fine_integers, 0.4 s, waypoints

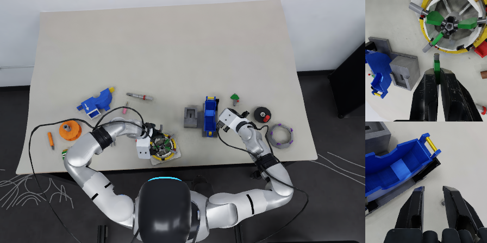R 363 -205 108, 75 34 -57, 64 -61 47, 20. L 275 51 110, 15 -40 -91, 13 92 -38, 5. Camera -10 -36 1051, 34 0 -94, -1 -100 -1
36289,-20474,10776,23517,13519,14082,1975,27534,5098,10997,1412,29061,-5950,499

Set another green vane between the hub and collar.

38263,-24249,7591,27062,5398,13556,2102,27401,5458,9431,-3748,30453,-2474,0
